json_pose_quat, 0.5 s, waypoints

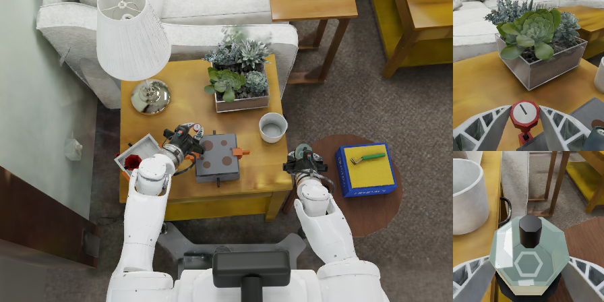R 482 -241 31, 76 -7 -65, -9 -100 0, 64. L 564 122 122, 75 -41 -51, -48 -88 0, 29. Camera -11 26 1423, 35 0 -94, -4 -100 -1
{"right": {"position": [0.482, -0.241, 0.031], "rotation": [0.020, 0.907, -0.038, 0.419], "gripper": 0.064}, "left": {"position": [0.564, 0.122, 0.122], "rotation": [0.124, 0.842, -0.215, 0.480], "gripper": 0.029}}

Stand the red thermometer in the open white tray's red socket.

{"right": {"position": [0.464, -0.176, 0.039], "rotation": [-0.008, 0.907, 0.018, 0.421], "gripper": 0.053}, "left": {"position": [0.566, 0.174, 0.159], "rotation": [0.099, 0.848, -0.153, 0.497], "gripper": 0.018}}
